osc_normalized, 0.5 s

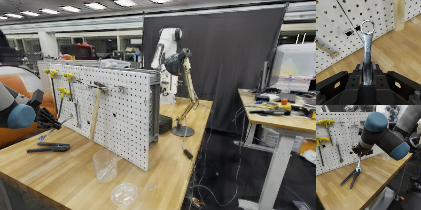R 515 277 152, 65 -17 -74, -53 -80 -28, 13. Camera 157 -445 468, 84 45 -30, 48 -88 2

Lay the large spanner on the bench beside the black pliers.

[-0.078, -0.048, -0.130, 0.119, 0.222, -0.155, 1.00]
